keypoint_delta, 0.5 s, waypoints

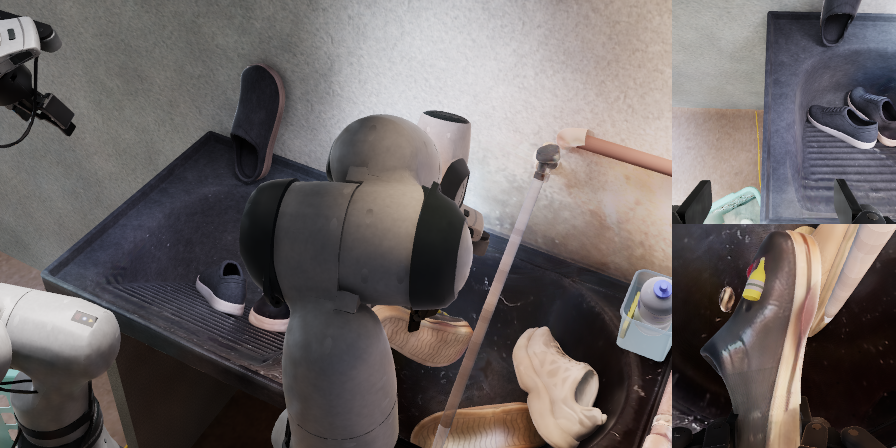R 113 1006 931, -13 97 -22, 55 -12 -83, 42. L -468 773 1146, 23 88 41, 87 0 -49, 89. Camera 1085, 0 65 76, 100 0 0

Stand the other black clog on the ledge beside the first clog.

R489457487509496497468512564 L560494514512496447521529456
